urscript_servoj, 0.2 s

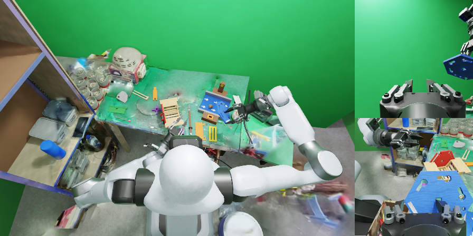R joints 14 10 -43 93 46 -9 -86, 396 -262 274, -1 74 -67, 100 1 -1, 67. L joints 60 -43 24 -127 -3 -5 -30, 397 -34 289, 76 -61 23, -53 -79 -32, 29. Camera -128 30 1247, 48 -2 -88, -2 -100 1
servoj([0.2426, 0.1726, -0.7533, 1.6317, 0.7964, -0.1636, -1.5048]) # right
rq_move(64) # right
servoj([1.0388, -0.7589, 0.4167, -2.2166, -0.0450, -0.0933, -0.5196]) # left
rq_move(172) # left

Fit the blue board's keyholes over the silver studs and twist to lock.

servoj([0.2220, 0.1462, -0.7424, 1.6455, 0.9494, -0.2073, -1.4509]) # right
rq_move(103) # right
rq_move(169) # left
